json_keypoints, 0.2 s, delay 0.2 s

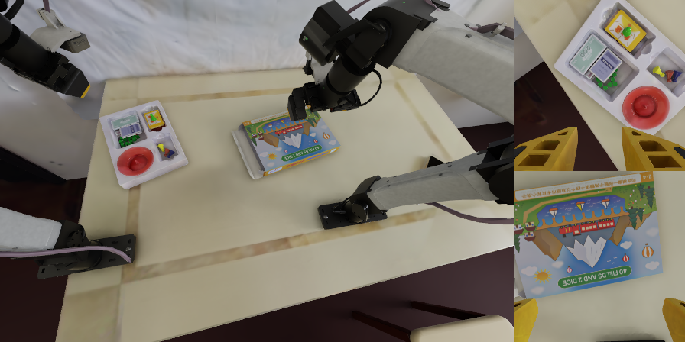R 233 -238 207, 32 -8 -94, 6 -99 11, 94. L 336 317 224, 25 -8 -97, -50 -86 -6, 32. Camera -86 0 567, 42 -15 -89, -17 -98 8
{"right": {"points": [194.2, -228.5, 320.4, 229.0, -181.6, 201.1, 236.2, -294.7, 213.2]}, "left": {"points": [305.9, 327.0, 339.7, 322.5, 294.7, 222.3, 348.6, 339.9, 225.3]}}

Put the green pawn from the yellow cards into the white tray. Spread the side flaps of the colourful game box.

{"right": {"points": [185.7, -169.3, 281.4, 219.9, -130.3, 159.1, 220.5, -243.0, 176.4]}, "left": {"points": [342.5, 294.1, 308.9, 345.0, 267.0, 189.2, 381.2, 304.0, 192.8]}}
